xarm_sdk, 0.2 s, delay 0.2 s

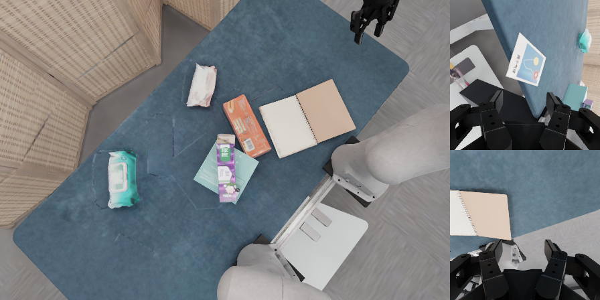R 270 -499 233, -46 20 -86, -40 -92 0, 59. L -93 590 81, 68 -41 -60, 54 -27 80, 60. Camera 232 166 956, 13 -13 -98, -71 -70 -1
right.set_servo_cartesian([270.0, -499.3, 232.9, 179.9, 30.4, -23.4])
right.set_gripper_position(587)
left.set_servo_cartesian([-93.0, 589.9, 80.8, 127.1, 2.0, 60.5])
left.set_gripper_position(597)

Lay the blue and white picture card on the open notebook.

right.set_servo_cartesian([269.9, -499.4, 233.2, 179.9, 30.3, -23.4])
right.set_gripper_position(589)
left.set_servo_cartesian([-87.3, 611.2, 86.4, 125.2, 0.1, 64.1])
left.set_gripper_position(598)
